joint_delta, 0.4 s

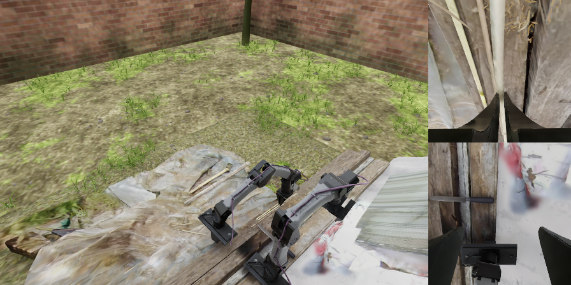R joints -12 86 110 -87 -5 -11, 275 -229 413, 45 0 -90, 0 -100 0, 87. L joints -12 148 115 -55 8 -6, 439 63 45, 0 -15 -99, -10 -98 15, 5. Camera -523 -376 1310, 52 59 -62, 75 -66 0

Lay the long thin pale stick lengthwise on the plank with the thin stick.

L500539495530516490495
